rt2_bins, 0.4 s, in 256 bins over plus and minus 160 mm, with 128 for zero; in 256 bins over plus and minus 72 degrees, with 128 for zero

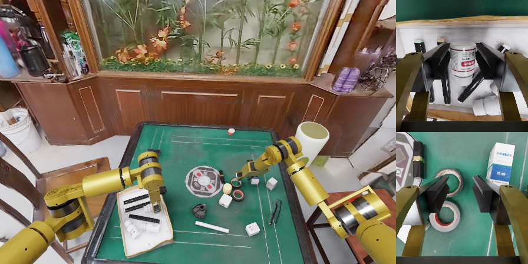R 672 -227 69, 42 8 -90, 18 -98 -1, 35. L 510 173 39, 13 6 -99, -90 -41 -14, 36. Camera -24 -21 975, 74 2 -67, 6 -100 3

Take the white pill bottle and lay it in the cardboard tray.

0 128 128 128 128 128 128 155 128 128 125 128 128 128 112
